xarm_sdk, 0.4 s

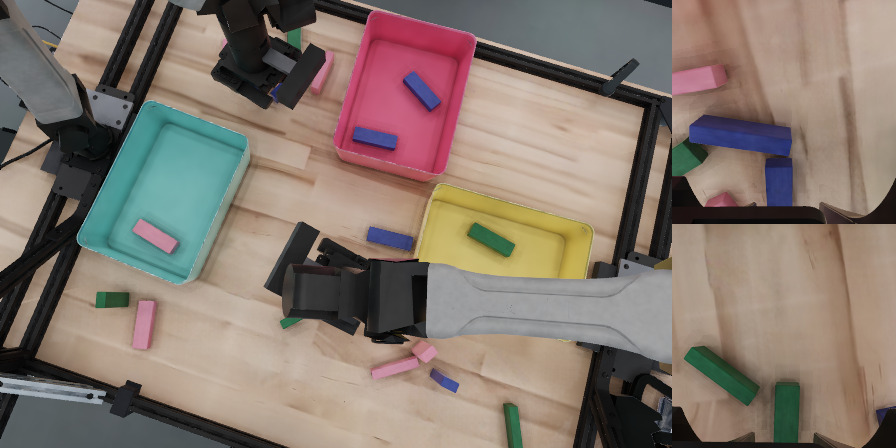R -108 -21 43, 3 32 -95, 99 -16 -2, 50. L 188 264 32, -2 -2 -100, -97 23 1, 55. Camera -119 1 710, 16 5 -99, 31 -95 0
right.set_servo_cartesian([-107.5, -21.2, 43.1, -178.7, -19.0, 80.7])
right.set_gripper_position(575)
left.set_servo_cartesian([187.8, 263.6, 32.3, 179.1, -1.5, -103.4])
left.set_gripper_position(630)

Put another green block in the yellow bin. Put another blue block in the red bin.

right.set_servo_cartesian([-105.8, -20.3, 19.5, -180.1, -17.3, 79.5])
right.set_gripper_position(572)
left.set_servo_cartesian([192.3, 265.0, 19.7, 179.6, -0.1, -103.9])
